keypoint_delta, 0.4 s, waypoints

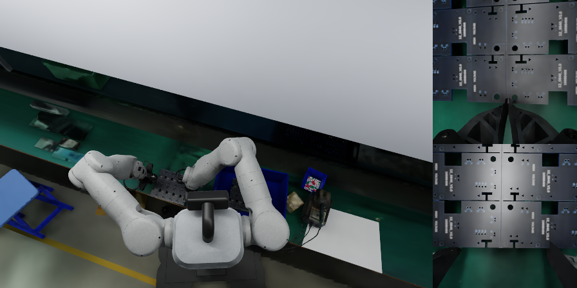R -136 1289 413, -18 98 6, 27 0 96, 82. L -337 1291 469, 23 97 8, -26 14 -95, 5. Camera 1321, 1 88 48, 100 -1 0

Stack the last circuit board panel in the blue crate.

R501449505492498502492498502 L518454502508497500506499492
